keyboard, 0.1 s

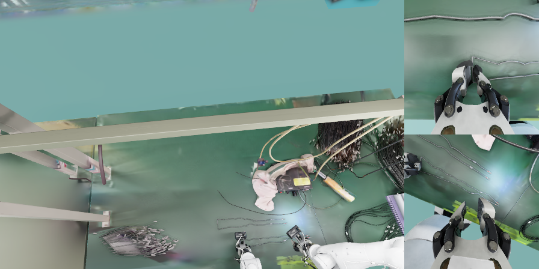R 523 1423 -63, -21 93 30, 83 1 56, 25. L 249 1609 -93, -4 91 42, 99 -1 12, 2. Camera 1628, 0 93 38, 100 0 0

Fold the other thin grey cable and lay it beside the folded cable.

L> a12 r1 s2 e1 x2
